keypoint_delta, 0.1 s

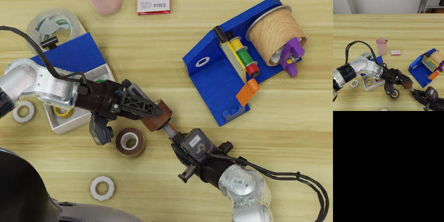R -94 820 207, -65 48 59, -70 -6 -71, 20. L -141 782 251, 83 54 -14, 51 -84 -20, 52. Camera 877, -14 94 31, 99 14 0

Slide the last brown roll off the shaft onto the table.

R500500500486498486514501514 L485487515497505502503496500
